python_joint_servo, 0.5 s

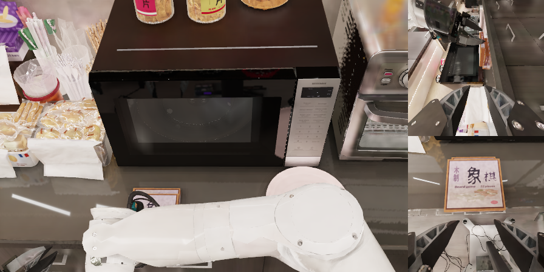R joints 2 -103 -12 -79 161 -6 -80, 388 181 34, 39 -2 -92, -2 -100 1, 69. L joints 13 -2 48 -80 37 -26 72, 369 383 50, 75 -66 0, 1 1 -100, 28. Camera 2 0 847, 65 7 -75, 5 -100 -5
right.servo_j([0.030, -1.790, -0.211, -1.387, 2.810, -0.100, -1.401])
right.gripper.move(0.069)
left.servo_j([0.219, -0.041, 0.833, -1.391, 0.653, -0.455, 1.265])
left.gripper.move(0.028)

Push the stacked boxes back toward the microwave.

right.servo_j([0.015, -1.795, -0.225, -1.368, 2.801, -0.093, -1.386])
right.gripper.move(0.070)
left.servo_j([0.222, -0.044, 0.836, -1.360, 0.664, -0.478, 1.287])
